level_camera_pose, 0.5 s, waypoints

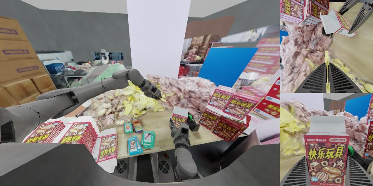R 301 509 435, 35 22 91, 94 0 -35, 108. L 165 361 553, 63 69 36, -53 72 -45, 5. Base. Camera 599, 0 50 87, 100 0 0
R575627359535522591594500465108 L541590388563569536447572455005 B500500500

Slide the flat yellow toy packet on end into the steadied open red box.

R575627359535522591594500465105 L544586373573568504451557434001
